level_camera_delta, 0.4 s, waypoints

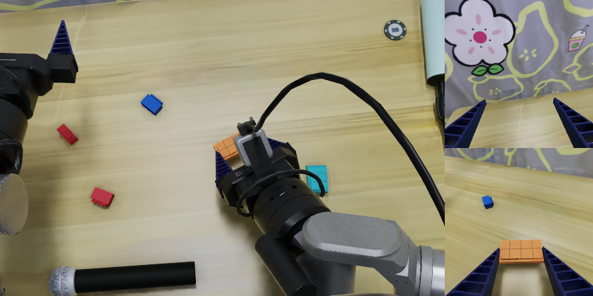R 23 844 238, -41 56 72, 88 2 48, 63. L -270 667 359, 4 28 96, 100 -1 -4, 103. Camera 892, 0 96 27, 100 0 0

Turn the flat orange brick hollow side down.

R489520505510500504459
